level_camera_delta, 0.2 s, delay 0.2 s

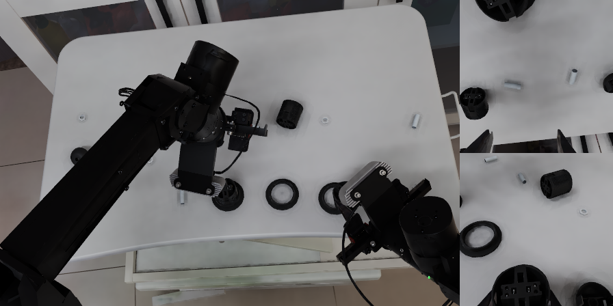R 78 788 269, -54 51 67, 78 0 63, 36. L -116 733 373, 7 94 34, -97 -2 23, 50. Camera 849, -12 90 41, 99 13 0

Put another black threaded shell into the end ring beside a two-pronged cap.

R490502511500500500464 L500500500500500500501
